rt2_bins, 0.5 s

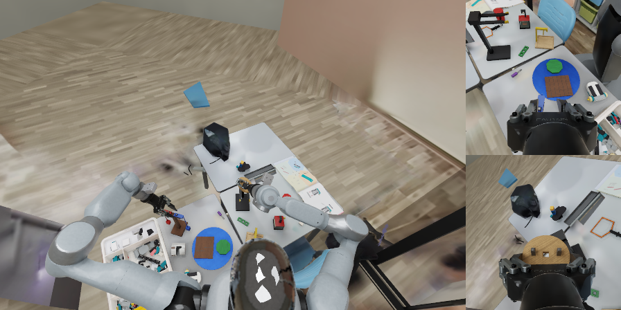R 546 19 317, 62 28 -73, -17 -86 -48, 92. L 390 369 264, -7 -54 -84, -100 7 4, 39. Camera -56 63 1292, 64 2 -77, 5 -100 1

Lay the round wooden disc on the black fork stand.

0 141 125 84 58 112 144 126 128 128 128 128 128 128 160
